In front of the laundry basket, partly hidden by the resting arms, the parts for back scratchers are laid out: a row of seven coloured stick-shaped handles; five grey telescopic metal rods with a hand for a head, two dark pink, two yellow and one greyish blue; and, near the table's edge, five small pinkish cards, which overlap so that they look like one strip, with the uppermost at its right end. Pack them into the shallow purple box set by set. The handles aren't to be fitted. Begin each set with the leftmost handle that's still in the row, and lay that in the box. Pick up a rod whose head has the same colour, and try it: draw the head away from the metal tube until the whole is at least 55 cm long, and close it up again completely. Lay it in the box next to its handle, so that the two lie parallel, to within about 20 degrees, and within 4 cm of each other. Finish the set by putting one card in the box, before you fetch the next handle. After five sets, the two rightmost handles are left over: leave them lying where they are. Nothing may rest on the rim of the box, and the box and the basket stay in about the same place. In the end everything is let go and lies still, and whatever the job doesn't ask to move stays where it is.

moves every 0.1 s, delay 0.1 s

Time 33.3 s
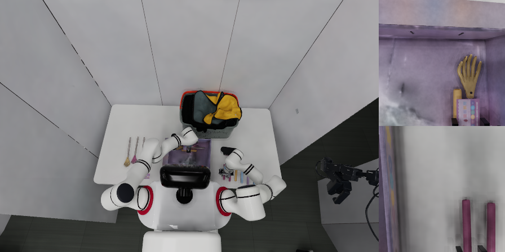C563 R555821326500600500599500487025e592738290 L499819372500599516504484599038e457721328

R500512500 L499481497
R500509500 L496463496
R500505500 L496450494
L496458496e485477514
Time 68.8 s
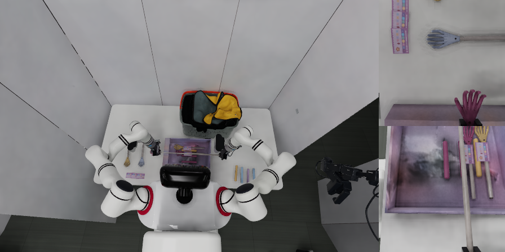C563 R545801352478598501505500600008e597716312 L455800356519598500502500600013e401720320

R443497500500498503493 L555498499500503498490
R444497499500498503493 L555498498500503497490
R447497499501498503493 L551498498500502497490
R450497499501498503493 L548497497
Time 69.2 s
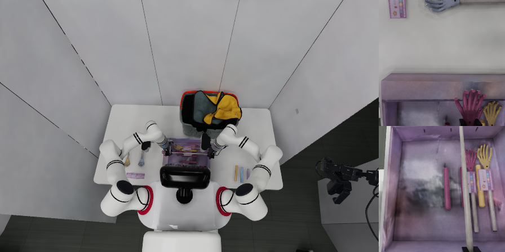C563 R527801353478598501505500600008e586719320 L473800356519598500502500600013e413721327

R461497499500499503493 L538497497
R470497498500499503493 L530497497500502498490
R479498498 L521498498
R483498498 L517498497
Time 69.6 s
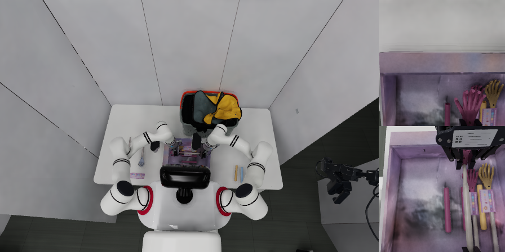C563 R516800354478598501505500600008e579720324 L483799355518598500503500600013e422722330

R487498498 L512498497
R489498498 L511498498
R490497498 L510498498
R490497498 L509498498
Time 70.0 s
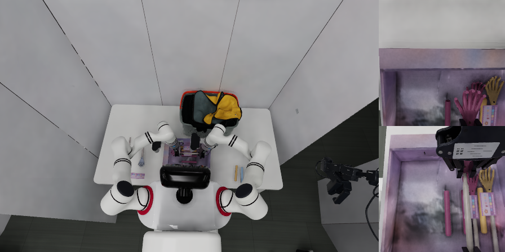C563 R514800354478597501505500600008e577720325 L485799355518598500503500600013e424722330

R492498498 L509498498
R493498498 L509498498
R496498499 L507498498
R497499499 L505498499
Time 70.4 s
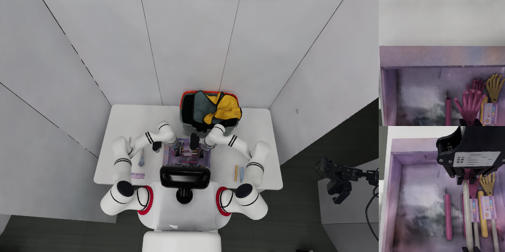C563 R513800354476597501504500600008e577720325 L486799355519598500503500600013e424722330

R498499500 L504499499
R498499500 L504499499
R498499500 L504498499500500499531
R498499500 L503498499500500499531
L499489499500500499524
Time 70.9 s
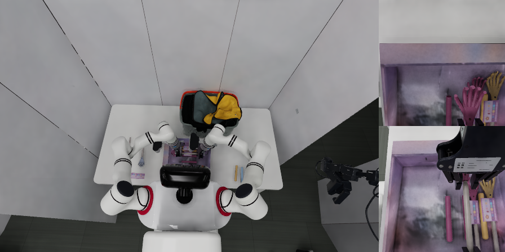C563 R511800354475597501504500600008e577720325 L487799355521598500504500600028e423721330

R505502500 L492480500500500501506
R508508501 L471484491500500503500
R511515501 L453493481500499505500
R514533500 L437509472499498507500
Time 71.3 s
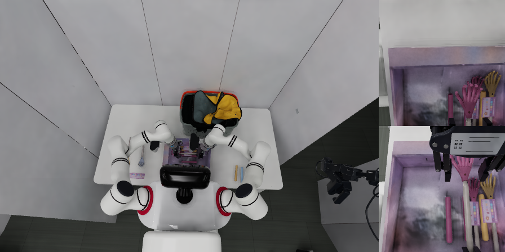C563 R512800354475597501503499600008e577720325 L485793353521598500505499600042e420720331

R514546500 L435518469499498507500
R510547498 L432523467499498508500
R502541498 L434522468499498507500
R499527498 L435522467499498507500
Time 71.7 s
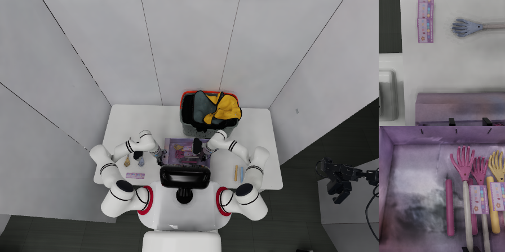C563 R517818354476597502504499600008e577727320 L457799341512599500504499600042e400722318

R499515498 L434522467499497507500
R500506500 L438524468499498507500
R502503499 L441526470499498507500e477499451
R502502500 L462525479499498504500e489504465
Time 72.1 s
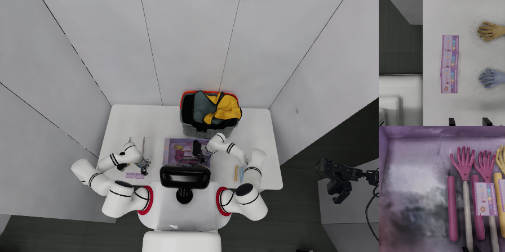C563 R516823354475597501504500600008e575730319 L432808330503600500503500600042e387721302

R502502500 L479523487499498503500
R502501499 L492513495
L496504497
L497501499
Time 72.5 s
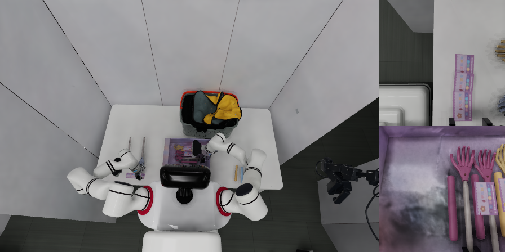C563 R516823354475597501504500600008e575730319 L425815326500600500501500600042e384723294

L497501499
L497501499
L497501498
L498500499
L498500498
hold
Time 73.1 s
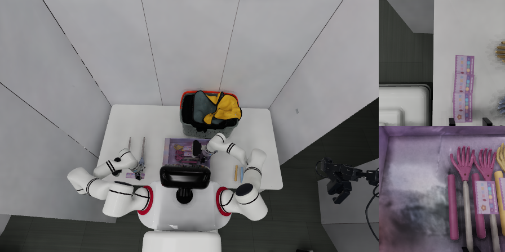C563 R516823354476597501504500600008e575730318 L424815326500600500501500600042e384723293

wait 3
R500500500500500499518 L500506500
R500499500500500499518 L500513500
R501488501500499500514 L501521500
R504477500 L501525500
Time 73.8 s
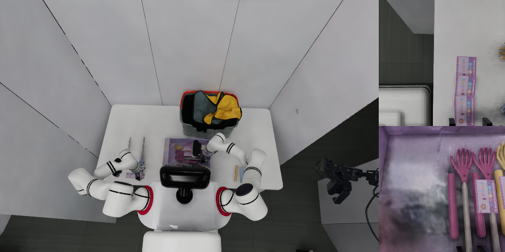C563 R517823353476597501504500600024e576729319 L424819326499600500501500600042e385724293

R511456503 L501517499
R516441502 L502509500
R515450504 L501504501
R512467502
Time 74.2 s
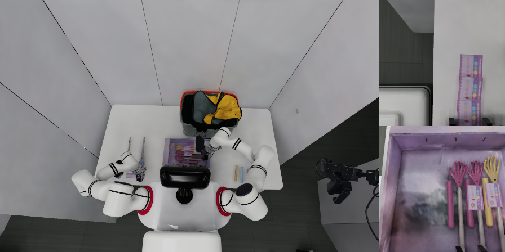C563 R520805353476597501503500600025e582722321 L424825325499600500501500600042e386727292

R506484501
R501494502
R500499500
hold
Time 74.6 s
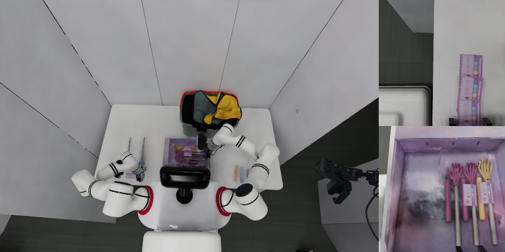C563 R522799353476597501503500600025e585718321 L424825325499600500501500600042e386727292

hold
R506501497498506499500 L501501501501500499479
R512502494497511498500 L501501501501500499479
R525505488496521497500 L500501499500500500487
R535508484494530495500 L500501500500500500490
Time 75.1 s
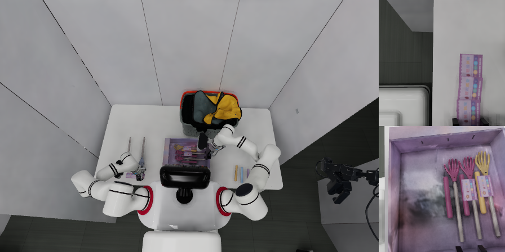C563 R525799351478597501517503599025e587719319 L424825326500600500501500600032e386727291

R542510481493535494500 L500491500500500500490
R542509481494536495500 L500481500500500500490
R544510480494536495500 L501461502
R545510479495537494500 L502446503
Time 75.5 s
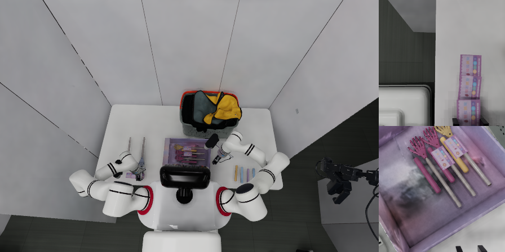C563 R539802344484599501558509581025e594721312 L424821325500600500501500600032e385726292

R544509479496537494500 L520451512
R543509479496537494500 L538462519
R544510479497537494500 L558480526
R543510478497537494500 L563493527501503499490
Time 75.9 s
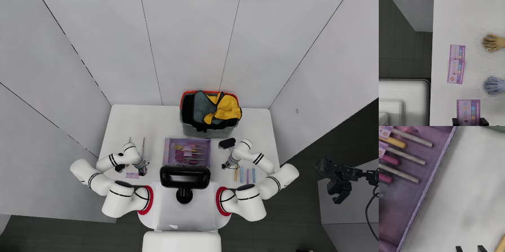C563 R558806334493600501595507529025e602723298 L435802329499600500499500600032e389721305

R540519479498534495500e506513463 L566499526500503499490
R535528482499530496500e500517463 L565499526
R519530487499518498500 L566499526
R506526495500506499500 L566499525
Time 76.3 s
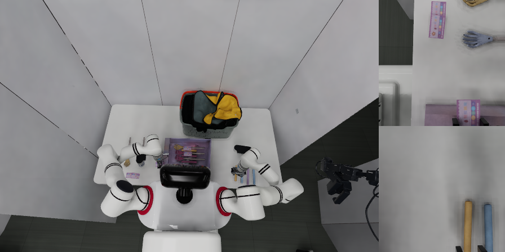C563 R573815326500600500599500484025e604727284 L460801339500600500501500600032e411725323

R498514499 L566498525501502500490
R499505499 L567498526
L561513523
L555528519501502499490
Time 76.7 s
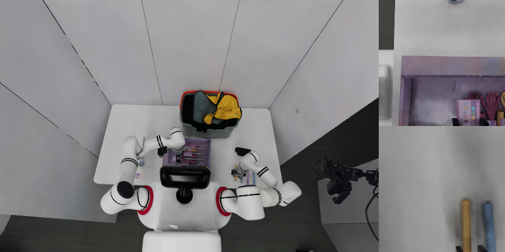C563 R573819325500600500598500481025e602730282 L486802348499600500502500600032e436723331

L532538510
L514542502
L503531499
L502518498
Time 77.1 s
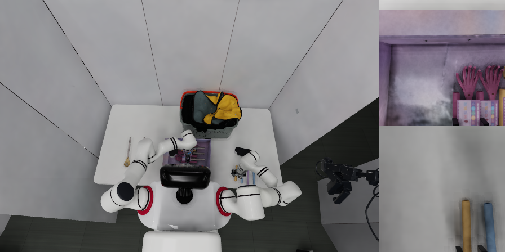C563 R574820325500600500598500481025e602730282 L497817352500600501503499600032e451724328

L502507500e502496502
L500502500e501495503
L501499502
hold
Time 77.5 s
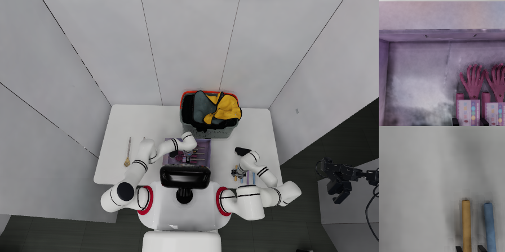C563 R574820325500600500598500481025e602730282 L497820351500600500503500600032e452725328

hold
hold
R500504500 L501499500500500500514
R500507500 L501499500500500500510
R499510499 L501489500500500500506
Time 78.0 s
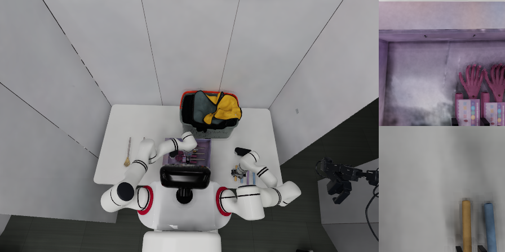C563 R574821325500600500598500481025e602730282 L497820352500600501503499600038e452724328

R499512500 L500480500
R499509500 L500462501
R499505500 L499448501e489471517
L499456502e492472515
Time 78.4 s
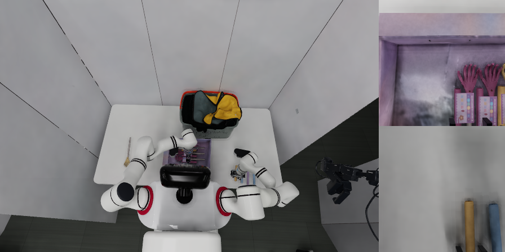C563 R573825325500600500598500481025e601732282 L498809351500600500503500600042e450721331

L498470503
L498486500
L500495500
hold
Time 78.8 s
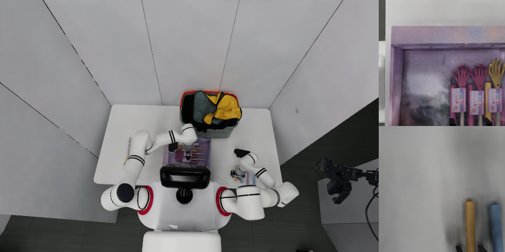C563 R573825325500600500598500481025e601732281 L498799352500600501503499600042e448713335

hold
R500500500500500500475 L490500500500496500486
R500501500500500500475 L480502500501491500486
R500501500500500500487 L458505501502482500491
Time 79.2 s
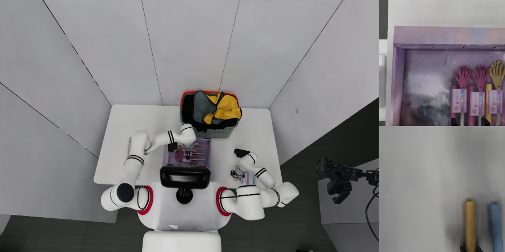C563 R573825325500600500598500481012e601732281 L496798352500600501499499600033e444714334

R500501500500500500490 L444507500503476500500
R500490500500500500490 L431509500503472500500
R500480500500500500490 L430509499503471499500
R498458502500498500490 L428509499503470499500
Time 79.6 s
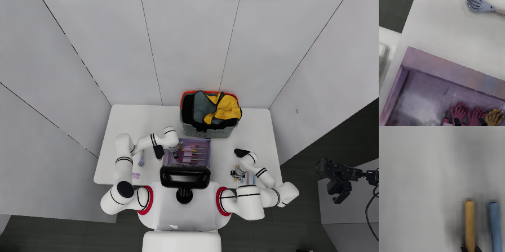C563 R573823324500600500598500481011e601731282 L474801353501600506464495593028e424719331

R496443503500496500490 L430509499504470499500
R476456507501481500490 L430509499504470498500
R457474508501467499490 L430508499504470497500
R442488510500461500490 L430508499503470497500
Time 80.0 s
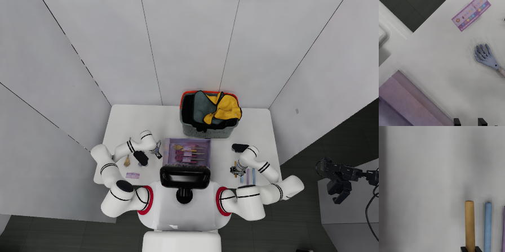C563 R567806326500600500600500499011e603726290 L446804354500599512428492568028e401722318

R441495512500460501490 L431509498503470497500e467503451
R440498511500460501490e459508543 L431508498504470496500e473503450
R440499510501460501490e454505540 L429509496504469496500
R439499509501460501490 L433512497503471496500
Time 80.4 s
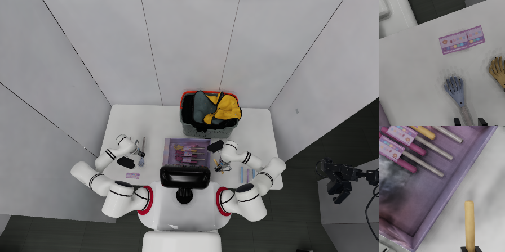C563 R544804331500600499584500555011e590727310 L418807355500599517405495531028e387723300

R440498510500460500490 L439514498503473495500
R439498510500460500490 L461516500502483497500
R439498509500461501490 L481519501501492499500
R445514507500465501490 L497512503501497499500
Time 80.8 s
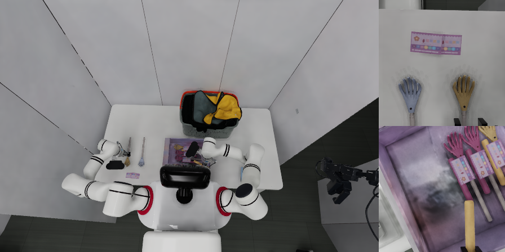C563 R520804336501600500538500592011e570725324 L398813356499598521400499501028e383723289

R451530506500469501490 L499505499
R472541502500483500490
R488545500500495500490
R498533498
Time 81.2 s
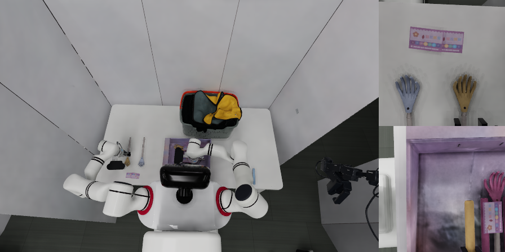C563 R505817340500600500504500600011e555726326 L397815357499598521400500499028e383724289

R498517498
R498507499
R500502500
hold
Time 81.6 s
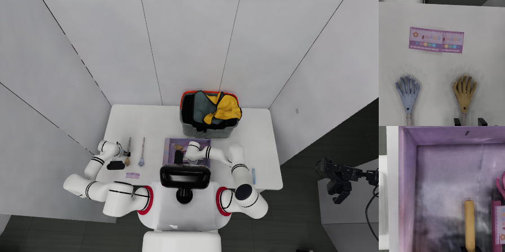C563 R505824339500600500504500600011e553729324 L397815357499598521400500499028e383724289

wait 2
R500499500500500500514 L500506499
R500499500500500500514 L500513498
R500488500500500500511 L501520498
R499477500 L501524500
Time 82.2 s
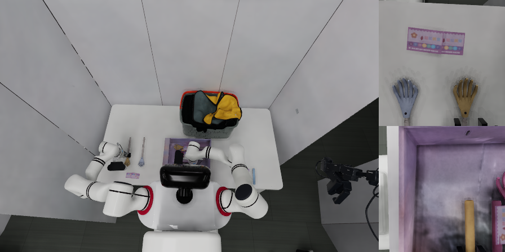C563 R505823339501600499504501600023e554729325 L397819356499598521400500498028e384726289

R501455502501500502500 L502517501
R505438503501500503500e519470518 L502508502
R520436511501500510500e549470511 L501502504
R532440517501500517500 L501501502
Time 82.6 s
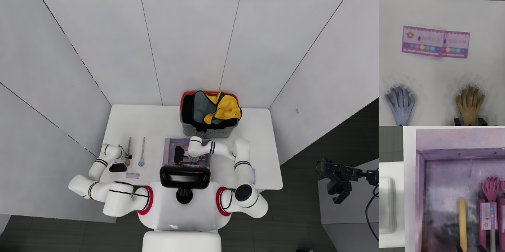C563 R504807338497600499504501600024e558723329 L397824356499598521400500498028e386728289

R536460516500503514500
R528477511500503510500
R514490504500501505500
R506498501
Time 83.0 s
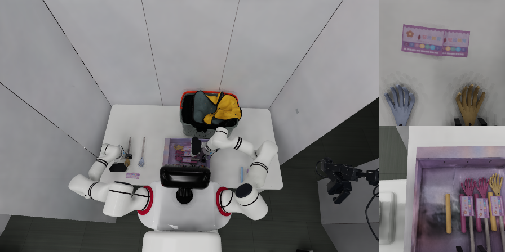C563 R515789343477597501503500600024e582716324 L397824356499598521400500499027e386728289

hold
hold
hold
R500500499500500500509 L500501500500501499472
R500500499500500500509 L500501500500501499472
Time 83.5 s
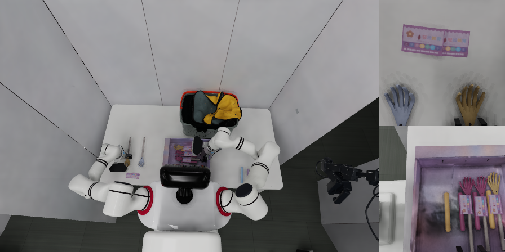C563 R516788344476597501504500600024e584716323 L397824356499598521400500499027e386728289

R500500500500500500506 L500500500500500500485
L500500500500500500486
L501490500500501500486
L501480500
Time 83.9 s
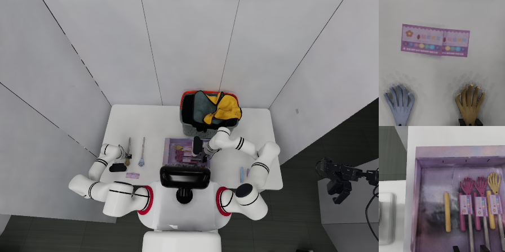C563 R516788343476597501504500600032e584716323 L397824356500598521400500499015e386728289

L500459502
L502444500500502500490
L525454499498516501490
L548470497497527502490
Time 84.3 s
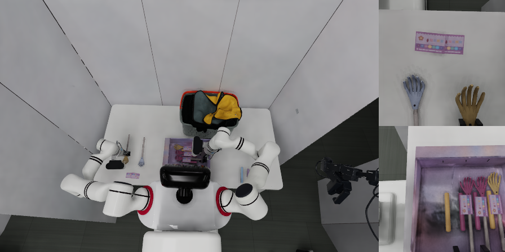C563 R516788343476597501504500600032e584716323 L399810356501598521400501500015e382722289

L566484496497533501490
L567492496498535502490
L570495496498536500490
L570495497499536499490
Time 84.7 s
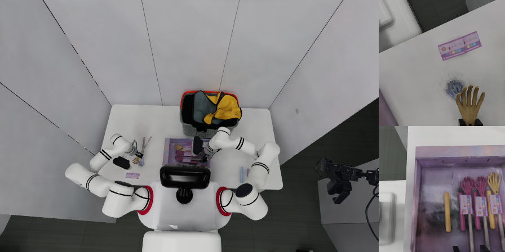C563 R516788343476597501504500600032e584716323 L425802352507599514413499549015e386720301

L570494496499536499490e529510537
L572494495499536499490e534510537
L572495495500535498490
L571495495501536497490
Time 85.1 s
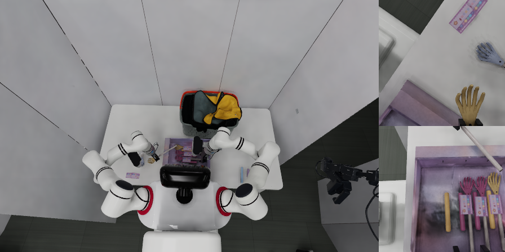C563 R516788343476597501504500600032e584716323 L453801348513599507449501586015e398723315

L567495495501534496490
L566495496502532496490
L549496496502523497490
L534496497501516497490
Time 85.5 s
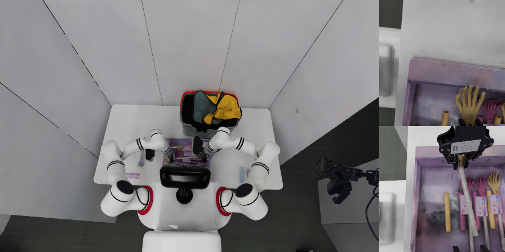C563 R516788343476597501504500600032e584716323 L479799345519598501494500600015e413723326

R497512500 L514499499500508499490
R494523500 L506499500
R493529498
R492529498
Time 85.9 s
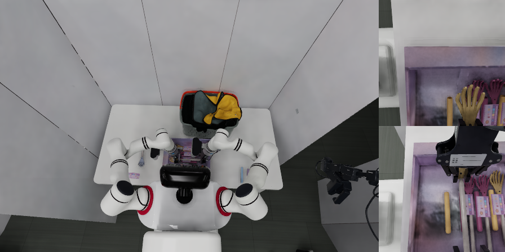C563 R515794344476597501504499600032e583718322 L485799345521598499504500600015e418722328

R495517498
R497504499
hold
hold
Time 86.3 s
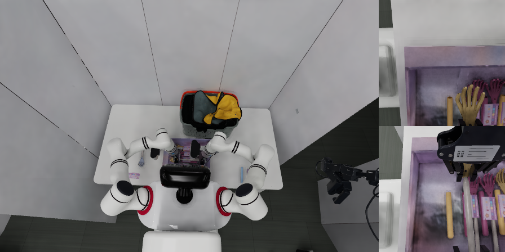C563 R514800343476597501504500600032e581722321 L485799345521598499504500600015e418722329

R499500500500500500468
R499500500500500500468
R499500500500500500481
R499500500500500500493
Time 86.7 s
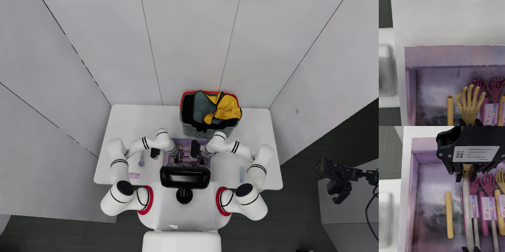C563 R513800343476597501504500600008e581722321 L485799344521598499504500600015e418722329

R499500500500500500493
R500500500500500500493
R505500500 L495500500
R510500500 L490500500
R523500500 L476500500
R534500500 L465501500
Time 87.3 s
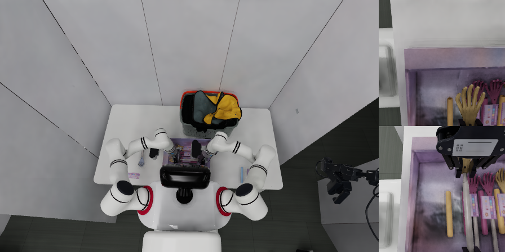C563 R515800343475597501504500600008e584721320 L483798344522598499505500600015e415722327

R543501500 L456502500
R547502500 L452502500
R549502499 L450502500
R549501499 L451501499
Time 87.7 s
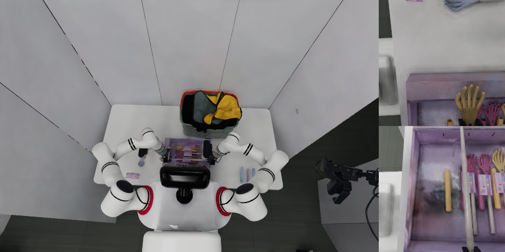C563 R531800343475597501503499600008e594719312 L468798345522598499506500600015e403720322

R549501499 L451501499
R550501499 L450501499
R546502498 L454502499
R542502498 L458502499
